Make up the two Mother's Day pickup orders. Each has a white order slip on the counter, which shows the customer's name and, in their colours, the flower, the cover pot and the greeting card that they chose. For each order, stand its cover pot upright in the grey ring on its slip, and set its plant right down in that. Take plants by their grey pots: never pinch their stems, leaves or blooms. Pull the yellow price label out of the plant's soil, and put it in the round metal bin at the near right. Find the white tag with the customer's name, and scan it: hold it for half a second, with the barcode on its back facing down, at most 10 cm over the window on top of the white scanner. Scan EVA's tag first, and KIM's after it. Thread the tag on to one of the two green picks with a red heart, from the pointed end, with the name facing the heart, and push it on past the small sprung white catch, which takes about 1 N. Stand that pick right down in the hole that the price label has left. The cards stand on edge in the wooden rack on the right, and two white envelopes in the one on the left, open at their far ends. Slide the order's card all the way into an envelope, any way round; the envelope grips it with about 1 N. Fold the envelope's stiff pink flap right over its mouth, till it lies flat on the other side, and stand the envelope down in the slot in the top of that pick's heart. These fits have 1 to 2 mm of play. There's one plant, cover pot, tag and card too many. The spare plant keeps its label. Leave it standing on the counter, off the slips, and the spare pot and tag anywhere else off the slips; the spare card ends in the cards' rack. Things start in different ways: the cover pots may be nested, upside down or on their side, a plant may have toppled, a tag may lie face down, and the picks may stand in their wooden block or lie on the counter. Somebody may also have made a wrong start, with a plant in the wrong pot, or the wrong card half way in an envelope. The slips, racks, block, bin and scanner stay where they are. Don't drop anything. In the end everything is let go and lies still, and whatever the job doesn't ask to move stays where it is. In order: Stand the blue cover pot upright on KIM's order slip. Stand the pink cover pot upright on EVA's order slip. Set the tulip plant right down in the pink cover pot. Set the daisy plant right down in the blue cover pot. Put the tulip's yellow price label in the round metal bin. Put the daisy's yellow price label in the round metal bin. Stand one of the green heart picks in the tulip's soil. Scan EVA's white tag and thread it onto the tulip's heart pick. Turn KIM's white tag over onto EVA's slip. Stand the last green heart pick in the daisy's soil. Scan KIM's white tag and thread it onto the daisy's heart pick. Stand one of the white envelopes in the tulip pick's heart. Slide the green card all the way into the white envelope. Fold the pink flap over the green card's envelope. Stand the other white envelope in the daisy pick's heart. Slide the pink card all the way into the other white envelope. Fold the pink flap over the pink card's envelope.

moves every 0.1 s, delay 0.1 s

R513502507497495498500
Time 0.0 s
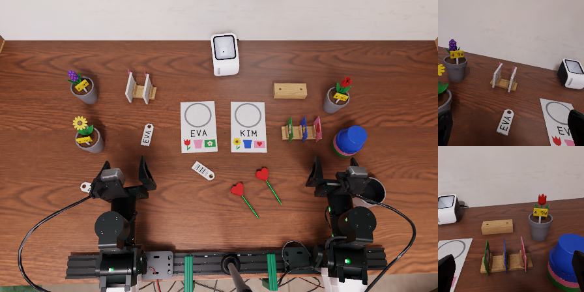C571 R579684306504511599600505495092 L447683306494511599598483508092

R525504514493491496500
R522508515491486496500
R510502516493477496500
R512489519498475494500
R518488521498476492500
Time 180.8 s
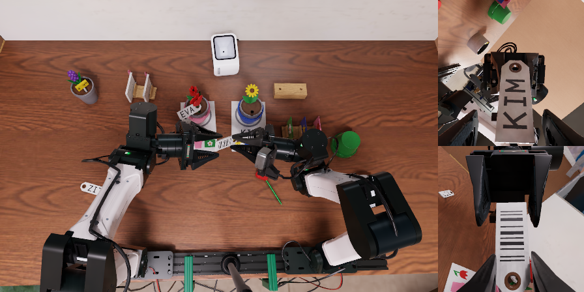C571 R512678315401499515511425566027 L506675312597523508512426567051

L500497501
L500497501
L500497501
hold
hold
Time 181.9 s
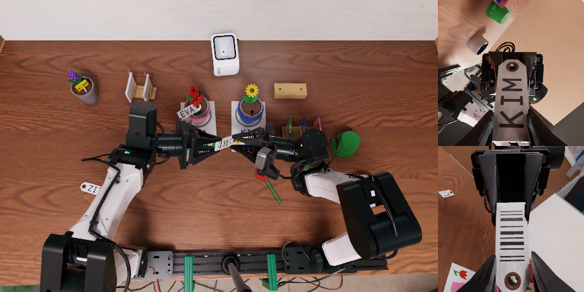C571 R512678315401499515511425566027 L507674312597523508512425565027

L500500499500500500474
L500500499500500500474
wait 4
R501501500500500500524
R501501500500500500524
R500501500500500500519
L500503500
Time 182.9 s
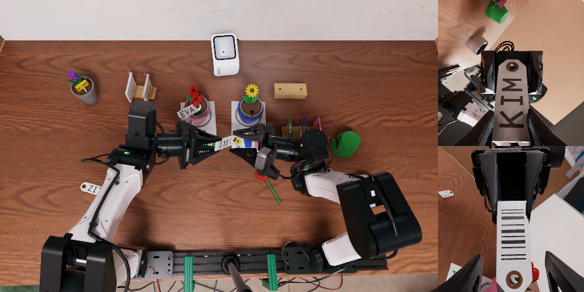C571 R512678315401499515511425565049 L506673312597522508512424564027

L500503500
L500503500
R514502495 L500503500
R528502490 L500503500
R537504485 L500503500
R526507484490500499500 L496502515503499505490
R513509486483502499500 L493502530508499509490
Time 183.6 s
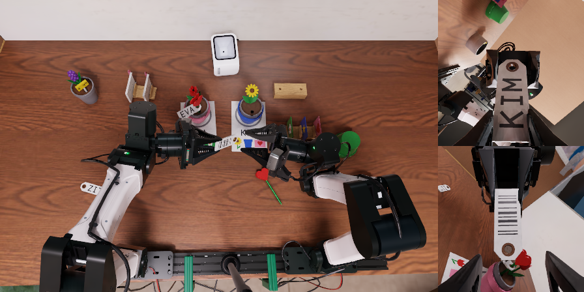C571 R521678315402498519514424564049 L506674312597523508512426566027

R505509489484503499500 L493498535514499510490
R503508492484504499512 L488495539522499513490
R502510493481506499512 L483495539523499516490
R503511495479508498506 L481495545525499519490
R505511496478510498500 L480496547527500520490
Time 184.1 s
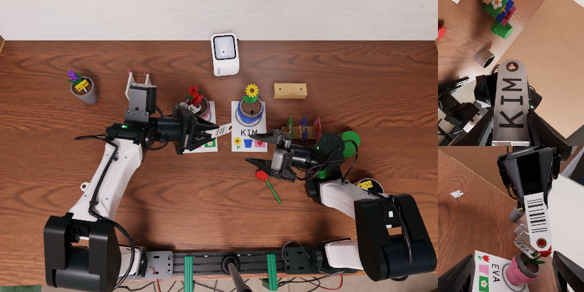C571 R523681311402505521514442580061 L504673322593535509523423559027

R505506501481511497500 L480499548527500521490
R505502504482511497500 L480501548525500521490
R504503504483511496500 L484504547524500522490
R504502505483510496500 L487505546523501522490
R504502505483510495500 L488506546521500522490
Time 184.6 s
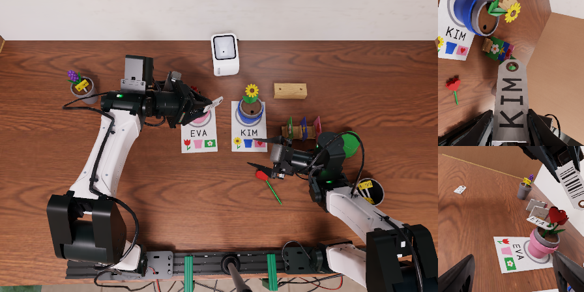C571 R525686311406519529523469592061 L499671338584551520542417536027

R503502504484510494500 L488508547520500522490
R503502503485510493500 L490509548520499522490
R504502503485510493500 L493510549520499523490
R505503504485510492500 L495511549520499523490
R504504503484510491500 L496510551521499523490
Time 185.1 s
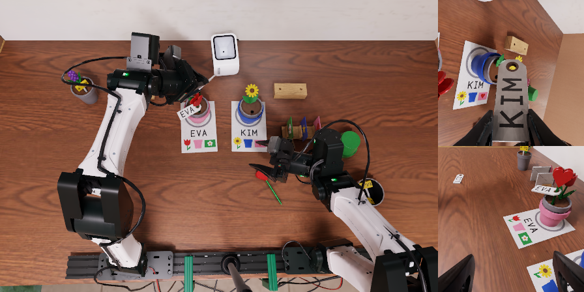C571 R527690310412535532532492594061 L497673354572562532559422518027

R503504503487508492500 L496510543518499520490
R503504504490507493500 L496510536515499517490
R502505503491506494500 L496508531512498515490
R502507502490505494500 L497507530512498514490
R503509501487506492500 L500509536514498516490
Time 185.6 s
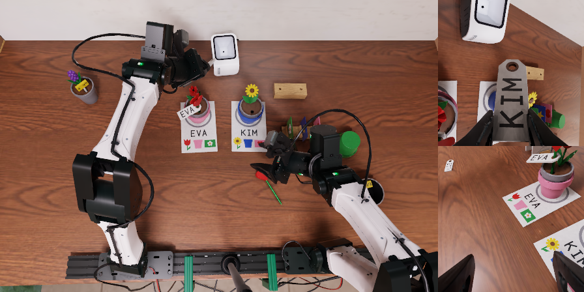C571 R529694310421552532542510590061 L498677369558567546575434503027

R504511500484507490500 L503512542517499519490
R504511501483508488500 L505516546518498521490
R505510502484509487500 L505519546518498522490
R506511502484509485500 L506520544518497523490
R507511501484509485500 L506519544519497523490
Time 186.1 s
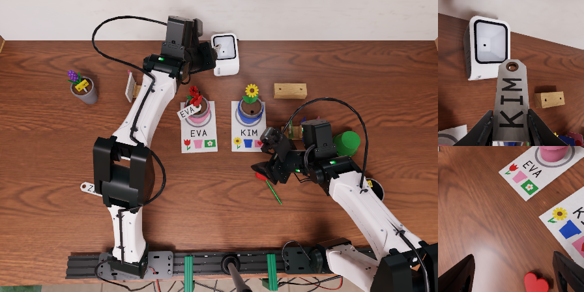C571 R531698309432569524553524582061 L503682383547566559586449489027

R507512502485509484500 L507520542519496524490
R507511501485509483500 L507520541519496524490
R508511501486508482500 L508521539518496524490
R508511501486508482500 L508522538518496524490
R509512501487508481500 L505518536518495523490
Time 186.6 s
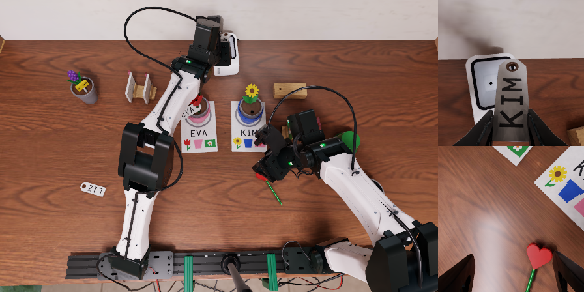C571 R534702307451586511566529569061 L511691398532559574595474480027

R508512501487508480500 L501514534518494522490
R508511501488507480500 L496507524513494517490
R508511501489507479500 L492502515508495512490
R509511501489506478500 L491497509505496508490
R509511500489505478500 L492494508504496505490
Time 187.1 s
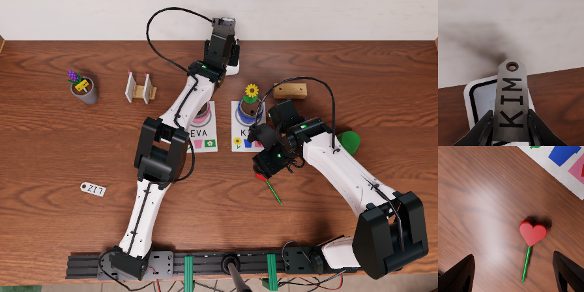C571 R537707307474597496578523558061 L514696406521552583598495479027

R509512501490504477500 L494496507503497504490
R508512501491504477500 L494496507503497503490
R506515501492503477500 L495500505502498503490
R505516500493502478500 L496504503
R504512500495501483500 L498505502
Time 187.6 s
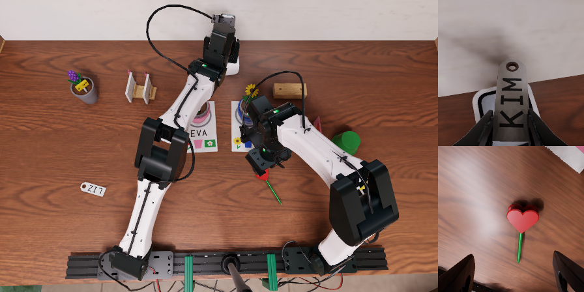C571 R538712306501598481585509552061 L513694408517550585598499480027

R504510502498501489500 L499502501
R504509503500501494500
R503509502500500496500 L500497500
R503511501 L500497500
R503512501 L500498500
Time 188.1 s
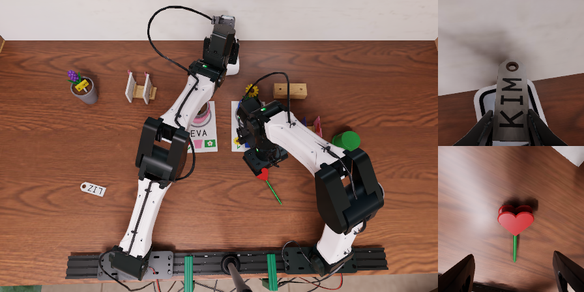C571 R539715306510597478587502550061 L512696408516550585598500481027

R504513499499500498500 L500498500
R504512497 L500498500
R506511495498500497500 L500498500
R506510492497500496500 L501498500
R506509492497499496500
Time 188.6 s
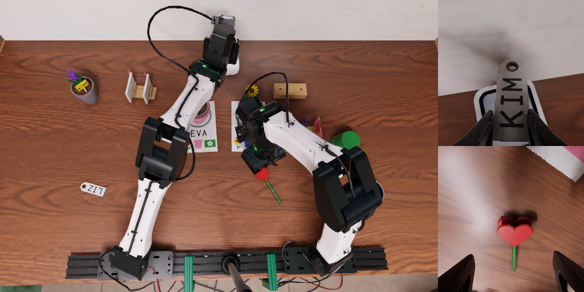C571 R538717308509598480587502550061 L512696408516550585598500481027

R507509493497499496500 L501498500
R507509493497499496500
R507509492497499497500
R505507494497499497500
R503503497
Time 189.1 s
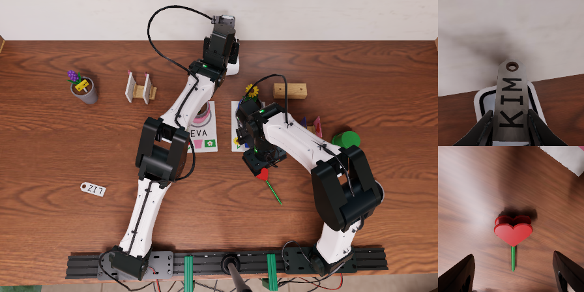C571 R539718307511597479587501549061 L512695408516550585598500481027

hold
hold
hold
hold
R499510500 L493491491
R499522500 L487482483499501499490
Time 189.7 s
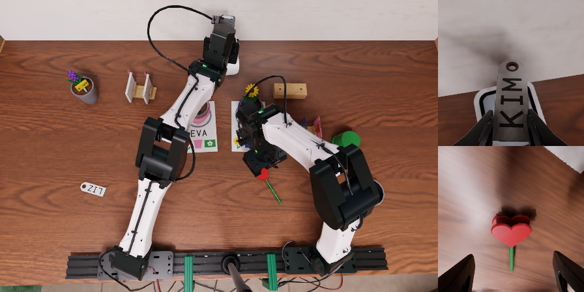C571 R540720307512597478587500550061 L512695408516550585598500481027

R500531498 L482474475
R502534496498501499500 L480457474502502498490
R501521496 L477449472504502498490
R501509497 L475453469504503499490
L475462466502504500490
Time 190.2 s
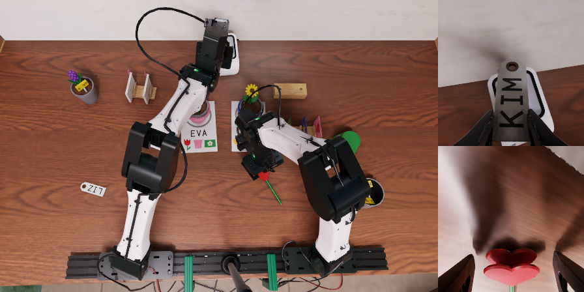C571 R540730307513597477587500550061 L507688399518552584598499480027

L483476475501503500490
L483481473501503500490
L480486467500504500490
L475485461500504501490
L480481472502503500490
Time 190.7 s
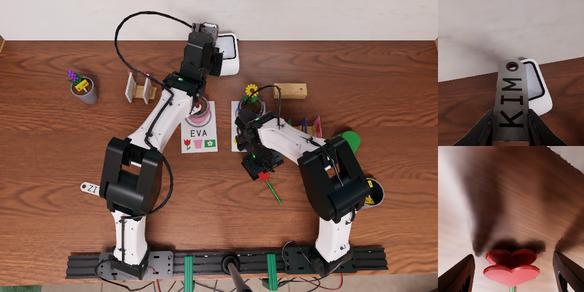C571 R540730307513597478587500550061 L499681387520552583597499477027

L481482471502503500490
L480489465501504500490
L476494459500504501490
L481492470501504500490
L482494469502504500490
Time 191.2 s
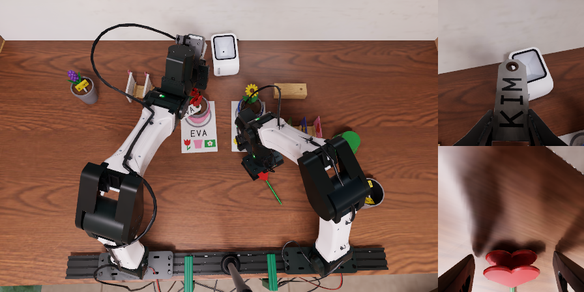C571 R540730307513597478587500549061 L491677375523551583597499474027

L481500465501504500490
L476505458499504501490
L482501469500503501490
L483502469501504500490
L482508465501504500490
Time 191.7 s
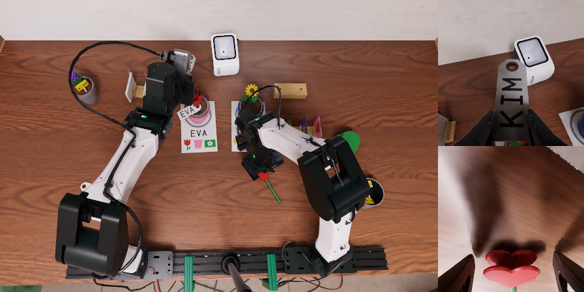C571 R540730307513597478587500549061 L483676364525550583596499472027

L478514459500504501490
L484509469500504501490
L486511470500504500490
L484516467500505500490
L480522460500505500490
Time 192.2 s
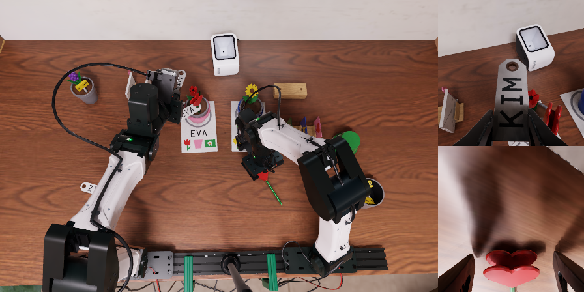C571 R540730307513597478587500549061 L477679354527550583595499469027

L487516470500504501490
L489518471500505501490
L488523470500505500490
L483530464499504500490
L490523471499504500490
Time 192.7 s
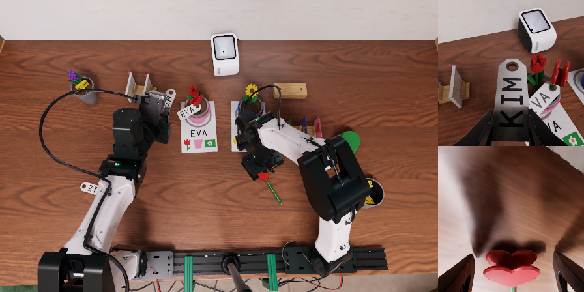C571 R540730307513597478587500549061 L468687341529549582594499467027

L492524473500505500490
L491528473501505500490
L487538468499505500490
L493530473498505500490
L497530477498505500490
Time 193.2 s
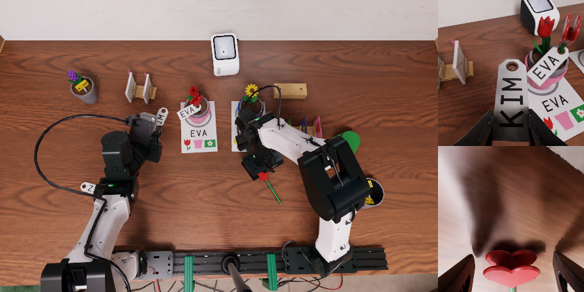C571 R540730307513597478587500549061 L462697332531549582594499465027

L498530479499505500490
L496541477496504500490
L495549474493504500490
L496551479495505499490
L498548484498505499490
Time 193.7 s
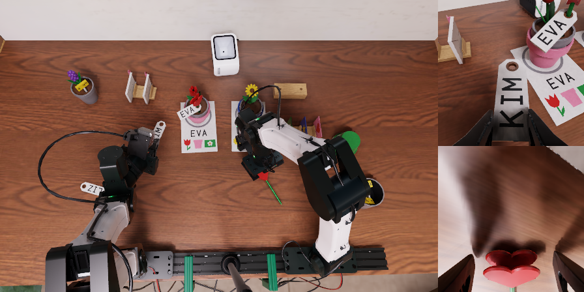C571 R540730307513597478587500549061 L459708328532548582593500463027

L501547484497505499490
L503537483495504499490
L504529485495503499490
L504523488497503500490
L503524487496502499490
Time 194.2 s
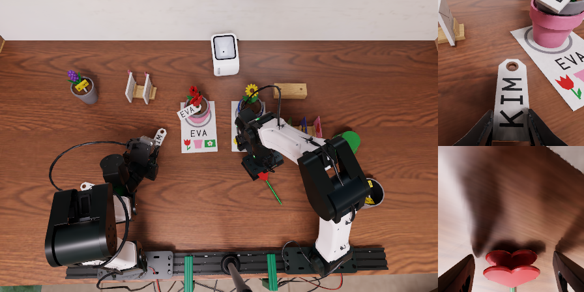C571 R540730307513597478587500549061 L458719327534547581592501460027

L504523486496502499490
L503519487496501499490
L503518487496501499490
L503516488497501500490
L504516488496501500490
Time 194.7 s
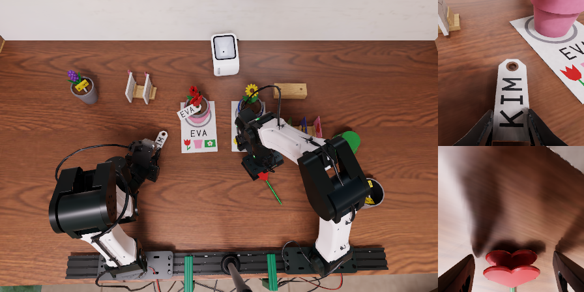C571 R540730307513597478587500549061 L458725328535547581592502460027

L504515488496501499490
L502511489497501500490
L502509489497501500490
L503506490
L503505490
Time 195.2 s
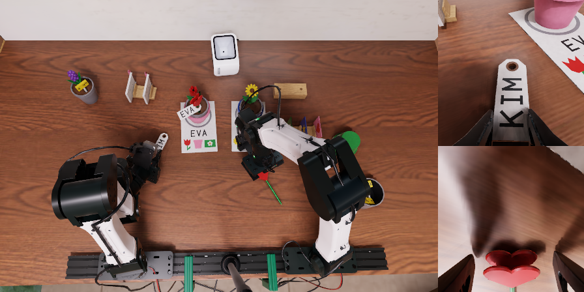C571 R540730307513597478587500549061 L458728327535548581591501460027

L503505490497501500490
L502505490
L502504491
L502503493
L502501496
L501500498
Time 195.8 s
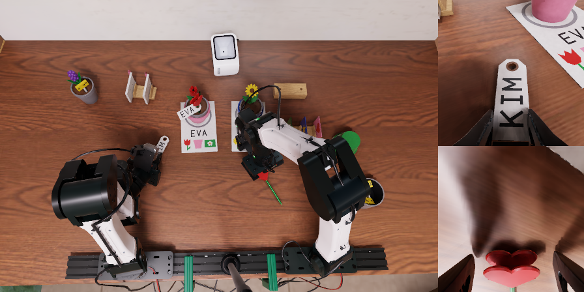C571 R540730307513597478587500549061 L459729325535549580591501459027

hold
hold
R498496502501500501460 L501500499500500499522
R497492504503501503460 L501500500500500499522
R497480502504500504460 L499483509505500500517
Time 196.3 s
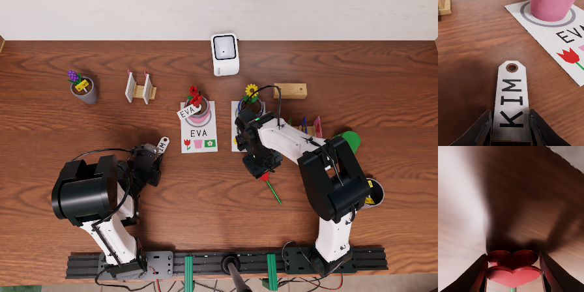C571 R540730307513597478587500549040 L459730324536549579591500459039

R498468500505500504461 L497465520511500501500
R497458503510497509461 L498454516510502500500
R497453504513494513490 L500451508506504499500
R494457503513490516490 L507455502506510497500
R491462503513488517490 L513457504510516496500
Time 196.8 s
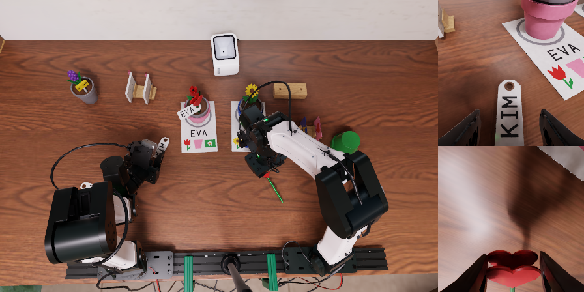C571 R539720307506599487585502552040 L460720325539548579590499456047

R489466503513487518490 L525466502510521494487
R488466502513487518490 L535471497509524493486
R486464502513486518490 L541470494509525491493
R484463502513486518490 L543469494509525490500
R484462502514486518490 L545473492507525490500
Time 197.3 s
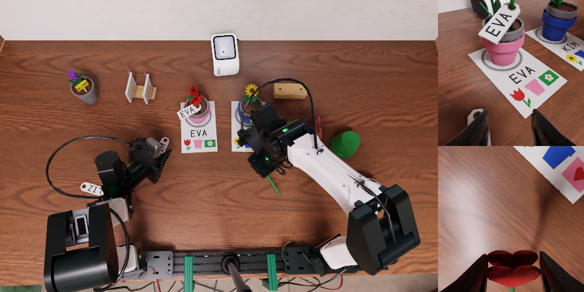C571 R534708308486599504575509565040 L470710322561538569576495436034

R483462501514486518490 L546477490505524489500
R484461500513486518490 L545477490505523489500
R484462500513486518490 L543479490503522489500
R489471500510489514490 L530484494501516492500
R488470499510489514490 L530483494501516492500
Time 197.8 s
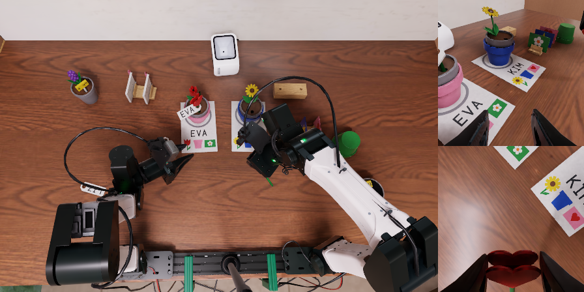C571 R528696309464592516562511578040 L487702317583525549552493415034

R487467499511488515490 L533480493502518491500
R490472499509491512490 L526484496501514493500
R489469498510490514490 L526485494500515493500
R488467499512489515490 L530482493502517492500
R487462498514487517490 L534480492502521491500
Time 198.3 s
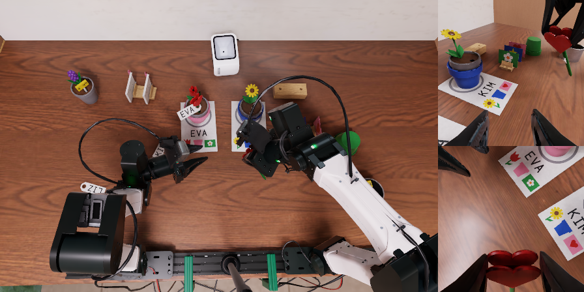C571 R523688309449584520551510585040 L498696314594515532533493406034

R487462497513487517490 L532483491500520491500
R491470496510489514490 L523489494498515493500
R492476496508490512490 L518494492496514495500
R493479496508490512490 L516495492496513495500
R493479497508491511490 L516495492497512496500
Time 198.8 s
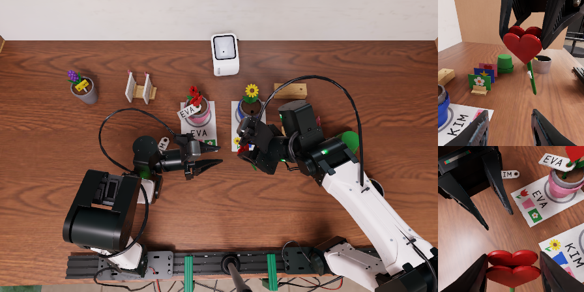C571 R519679310434571523539506592040 L508690310599504510511497401034

R495481496507492510490 L512499495494509497500
R495481496506493509490 L508499499495506498500
R496481497506494509490 L505500502496503499500
R495481497506494509490 L503501503497501500500
R496481497506494508490 L503500503
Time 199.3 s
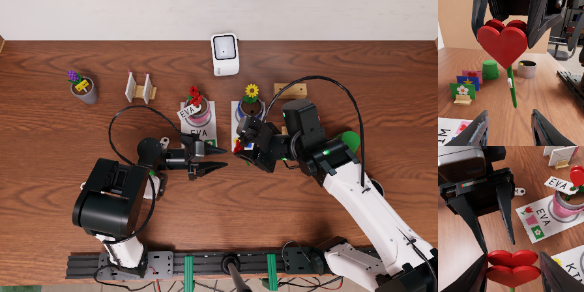C571 R516676310426563521531504595040 L511689307600501501501494400034

R496481496506494508490 L503500504
R497483497506495507490 L503499504
R499485497505496506490 L502500504
R501488497504497504490 L501501503
R502488498503498503490 L501501502
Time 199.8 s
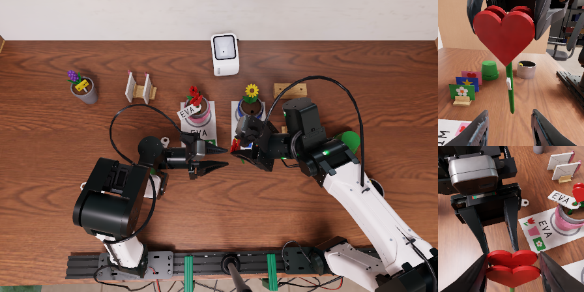C571 R513673310421558520526503596040 L512689308600501500500494400034

R503489498503499503490
R503488498503499503490
R502490498503499503490
R501494499
R500498499
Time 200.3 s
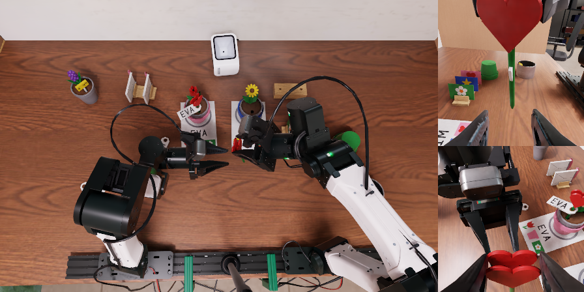C571 R514671309419556520525501597040 L512689308600501500500494400034

hold
hold
L509500500499500499500
L517501500
L520501501
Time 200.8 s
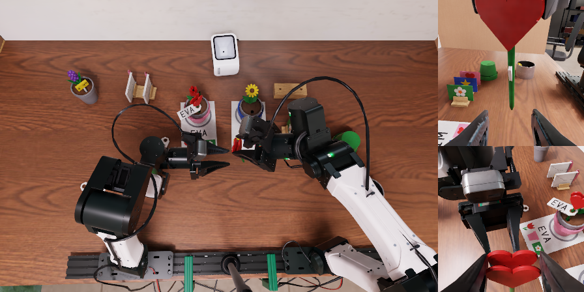C571 R514670309419555520525501597040 L514689307600501498498494400034

L516500503499498499500
L513499505
L510500505498498500500
L509499504
L508500503
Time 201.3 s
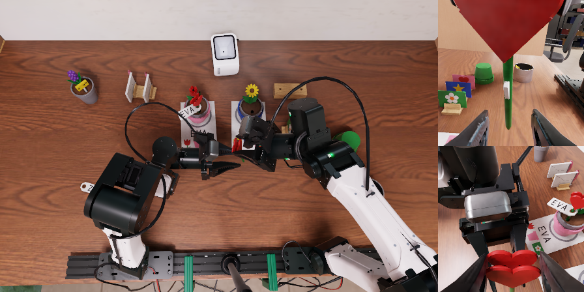C571 R514670309419555520525501597040 L520690307600500497497492400034

L509500503
L509501503
L506501503
L502502503
L500501503
